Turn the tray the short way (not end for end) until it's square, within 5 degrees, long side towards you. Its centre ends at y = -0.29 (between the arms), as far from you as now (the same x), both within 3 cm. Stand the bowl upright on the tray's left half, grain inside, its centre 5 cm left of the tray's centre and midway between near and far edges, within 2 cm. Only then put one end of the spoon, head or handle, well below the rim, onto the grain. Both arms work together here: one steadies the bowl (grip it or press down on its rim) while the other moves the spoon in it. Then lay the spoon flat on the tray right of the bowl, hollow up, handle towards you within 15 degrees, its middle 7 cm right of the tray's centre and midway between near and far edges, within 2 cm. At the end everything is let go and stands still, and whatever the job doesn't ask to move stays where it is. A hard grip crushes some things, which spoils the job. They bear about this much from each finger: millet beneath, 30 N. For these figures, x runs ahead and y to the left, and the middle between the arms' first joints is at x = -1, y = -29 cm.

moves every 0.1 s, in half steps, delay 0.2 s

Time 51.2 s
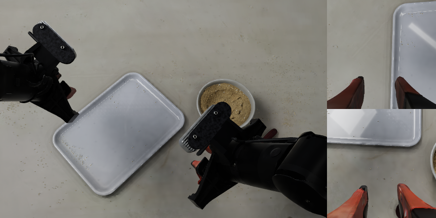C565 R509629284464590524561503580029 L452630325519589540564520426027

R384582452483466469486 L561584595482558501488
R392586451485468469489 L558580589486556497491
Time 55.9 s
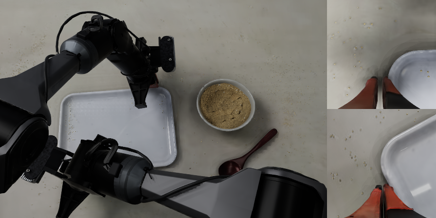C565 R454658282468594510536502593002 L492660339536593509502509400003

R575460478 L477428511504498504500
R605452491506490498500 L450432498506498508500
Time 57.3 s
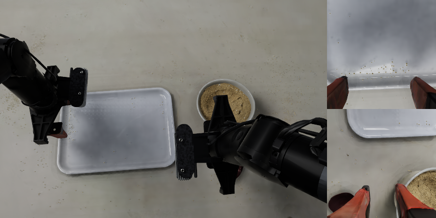C565 R526638297488593535490464593030 L438652310511599498503498400067

R552490511510488490500 L468528498510498506500
R524496503506492496500 L488532507510500504500
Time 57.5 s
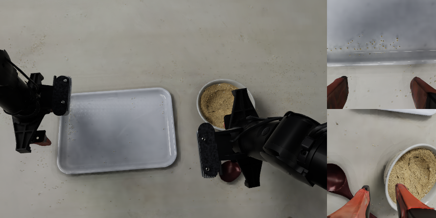C565 R533636300491591539484460590030 L432653308509600499504498400067

R508500498504494498500 L498534510508500504500
R500502494 L498522510508500504500
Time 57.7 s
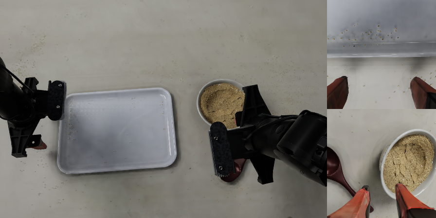C565 R536636301492591541481458589030 L432655307508600500505500400067

R498502494 L496508510508500502500
R498502494 L494500510508500502500
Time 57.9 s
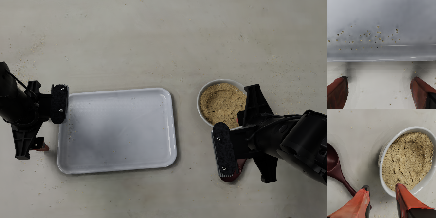C565 R537636301492591541480458589030 L432658307508600500504500400067

R496502492 L492498510506500502500
R496500494 L492496510506500502500
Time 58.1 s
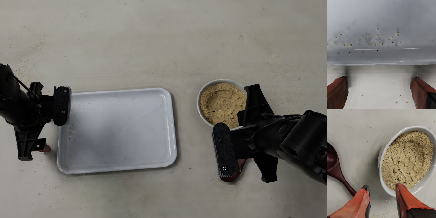C565 R537636301492591542480458588030 L432658307508600500504500400067

R496500496 L492496510506500502500
L494498510
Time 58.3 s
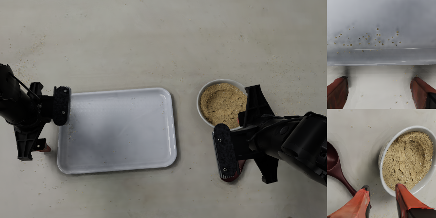C565 R537636300492591542480458588030 L432658307508600501504500400067

L494498506
L496498502
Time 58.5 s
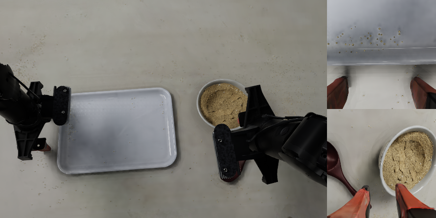C565 R537636300492590542480457588030 L432658308507600502504502400067

hold
hold
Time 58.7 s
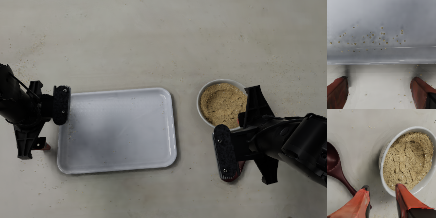C565 R537636300492590542480457588030 L432658308507600502503502400067

L500496502
L500496502
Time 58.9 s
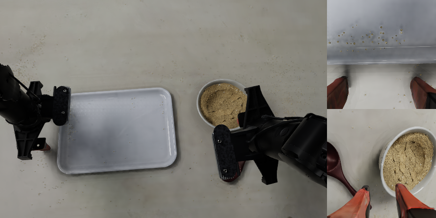C565 R537636300492590542480457588030 L432658308507600503503502400067

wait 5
R500508504
R498518508
R495540518
R493564526
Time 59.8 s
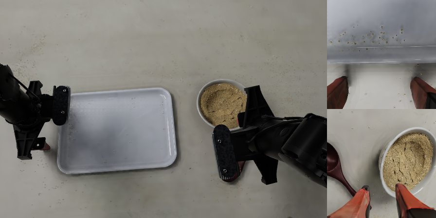C565 R536636300490590542481457588030 L432658308507600503503502400067

R495570528
R497564530
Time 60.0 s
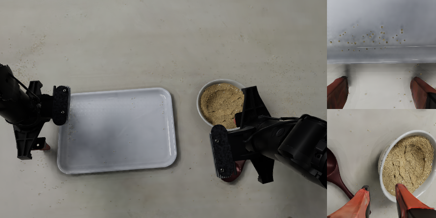C565 R535640302490590542480457588030 L432658308507600503503502400067

R499548524
R501536518
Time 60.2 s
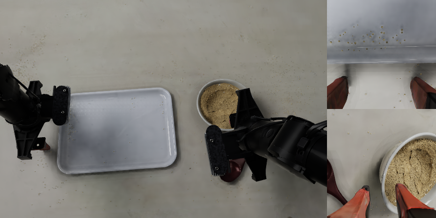C565 R534646304491590542480457588030 L432658308507600503503502400067

R504524510498500498493
R506516506496500498493
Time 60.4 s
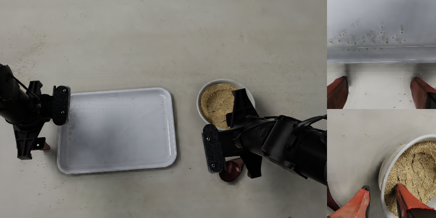C565 R534648306490590542480456588030 L432658308507600503503502400067

R508510504496500498486
R506508504498500498486
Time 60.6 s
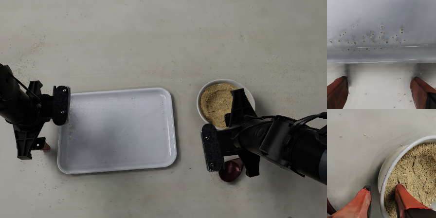C565 R534649306490590542480457588024 L432658308507600503503502400067

R504508502498502498489
R504506502498502498493
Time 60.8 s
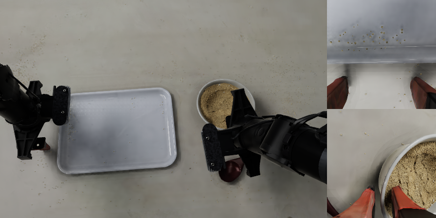C565 R534649306490590542480457588013 L432658308507600503503502400067

R504504504
R502504502
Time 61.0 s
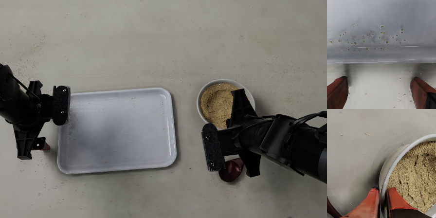C565 R534650306491591541481458589007 L432658308507600503503502400067

hold
hold
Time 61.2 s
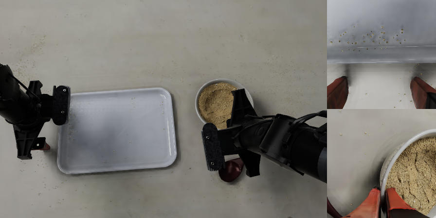C565 R534650306491591541481458589006 L432658308507600503503503400067

R502488500500500498505
R502474500
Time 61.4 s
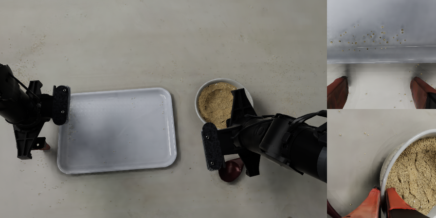C565 R534650307491591541481457588006 L432658308507600503503503400067

R502442500
R500410502
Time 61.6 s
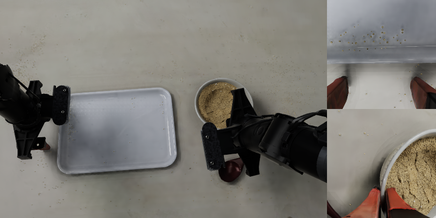C565 R534650306491591541480458589006 L432658308507600503503503400067

R496404504504500504500 L510504500
R483406513510498510500 L520506501
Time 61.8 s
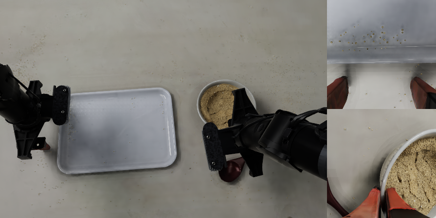C565 R537647304496593536479464591006 L432658308507600503503503400067

R483430515512498511500 L538506502
R485450513512500511500 L554508503
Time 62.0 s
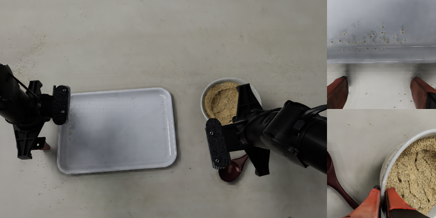C565 R536642304496593536478464591006 L432658308507600503504503400067

R487462513512500509500 L578506504
R485464513512500509500 L596508505
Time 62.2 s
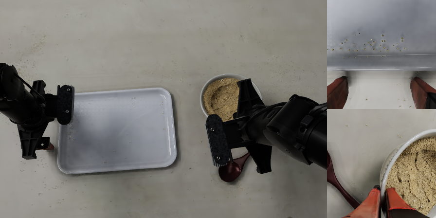C565 R536640304495593536478464591006 L436658309507600503504503400067

R485464515512500511500 L606508503
R485464515512500511500 L606510501
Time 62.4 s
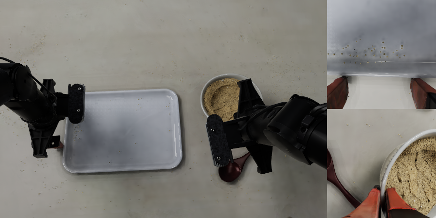C565 R536640304496593536478464591006 L443658310507600504504504400067

R485468513510500508500 L582510498
R487478511508500506500 L558510493
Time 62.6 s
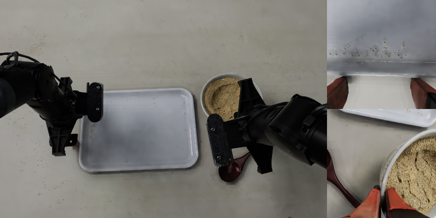C565 R536638305494592538479462590006 L452658311507600506504505400067

R492488506 L528510491494500502500
R496496502 L512510491
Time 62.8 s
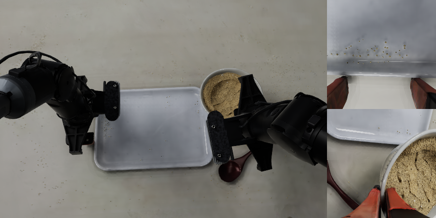C565 R535636306493592540480460589006 L458658311507600506504505400067

R496498502 L500508490
R496500502 L494504490
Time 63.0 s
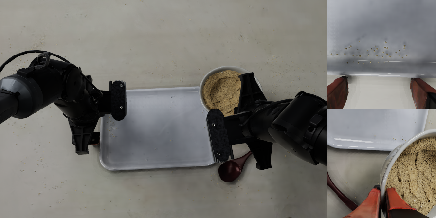C565 R535636306493591540480459589006 L459658311507600505504505400067

L494492490
L494478490
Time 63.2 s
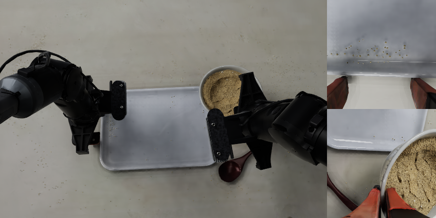C565 R535636306492591540480459589006 L459658311507600505504505400067

L492446490496484492500
L490420490499466482500
